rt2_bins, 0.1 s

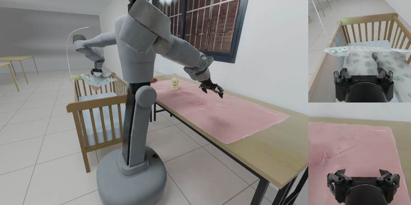R 336 -354 170, 70 10 -70, 14 -99 -1, 101. L -211 849 119, -10 76 -65, 99 4 -11, 80. Camera -343 -915 451, 41 83 -38, 90 -44 0

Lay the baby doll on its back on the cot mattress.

0 128 128 128 128 128 128 1 128 132 116 129 126 127 157
